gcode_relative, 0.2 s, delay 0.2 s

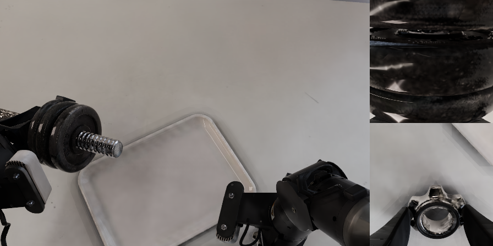R 246 -139 14, 0 0 -100, 98 -18 -1, 50. L 342 219 150, 90 -32 -29, -35 -15 -92, 23. Camera 92 -18 647, 48 5 -88, 11 -99 0

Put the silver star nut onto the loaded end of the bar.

T1 G91 G1 X0.2 Y1.4 Z19.4 A0.1 B-0.9 C1.2 S34.4
T2 G91 G1 X0.1 Y0.4 Z-0.1 A-0.1 B0.0 C0.2 S0.0
